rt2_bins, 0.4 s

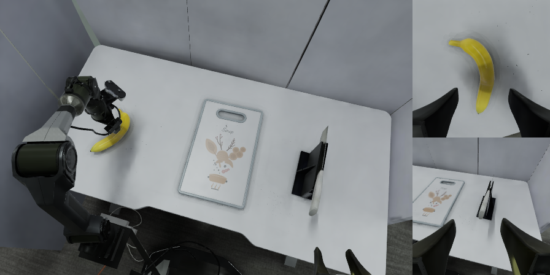R 114 -275 266, 86 20 -47, 24 -97 3, 60. L 321 411 102, 2 2 -100, -43 -90 -2, 70. Camera 23 -11 945, 37 11 -92, 29 -96 0

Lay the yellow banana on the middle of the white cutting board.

0 128 127 128 128 128 128 101 128 128 128 129 128 128 71
